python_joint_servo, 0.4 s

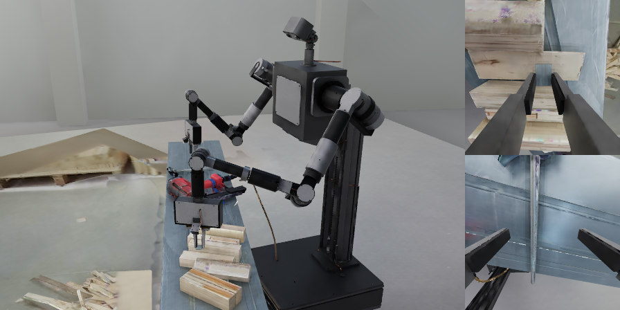R joints 121 -75 -83 -105 15 135 -3, 403 -416 93, 3 1 -100, 0 -100 -1, 82. L joints -131 -73 124 -80 -35 106 -88, 610 413 78, 0 1 -100, 85 -52 0, 17. Camera 955 1676 872, -32 -88 -34, -94 34 0
right.servo_j([2.105, -1.303, -1.452, -1.831, 0.270, 2.362, -0.050])
right.gripper.move(0.082)
left.servo_j([-2.280, -1.267, 2.169, -1.390, -0.612, 1.853, -1.535])
left.gripper.move(0.017)

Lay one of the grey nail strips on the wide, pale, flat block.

right.servo_j([2.112, -1.305, -1.454, -1.829, 0.268, 2.365, -0.049])
right.gripper.move(0.081)
left.servo_j([-2.261, -1.266, 2.176, -1.369, -0.612, 1.824, -1.499])
left.gripper.move(0.003)
